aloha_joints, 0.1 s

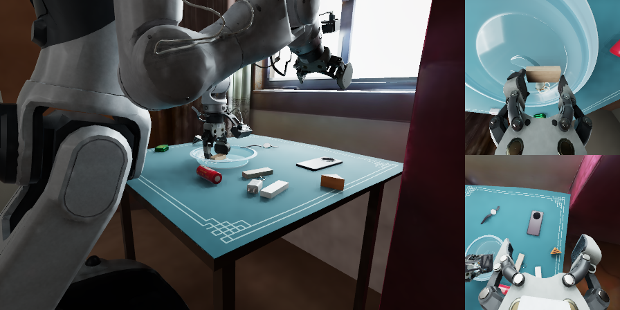R joints -89 -79 94 -127 -76 -3 65, 456 -248 266, 80 12 -58, 14 -99 -2, 121. L joints 35 -71 -1 -84 42 -5 -71, 306 55 28, 0 -1 -100, -96 -26 0, 61. Camera -192 -656 259, 61 75 -25, 78 -63 0
[0.611, -1.231, -0.015, -1.464, 0.740, -0.088, -1.238, 0.50, -1.548, -1.384, 1.636, -2.212, -1.321, -0.051, 1.131, 1.00]

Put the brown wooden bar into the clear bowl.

[0.606, -1.237, 0.004, -1.453, 0.732, -0.088, -1.228, 0.60, -1.548, -1.384, 1.636, -2.212, -1.321, -0.051, 1.131, 1.00]
